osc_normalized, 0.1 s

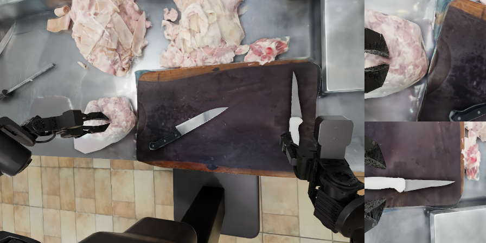R 252 -362 122, 37 -1 -93, -2 -100 0, 51. L 296 296 87, 6 -25 -97, -98 -21 0, 14. Camera 300 -219 750, -1 30 -95, -2 -95 -30

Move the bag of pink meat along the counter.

[0.000, 0.000, 0.000, 0.000, 0.000, 0.000, -0.11, 0.000, 0.000, 0.000, 0.000, 0.000, 0.000, 1.00]
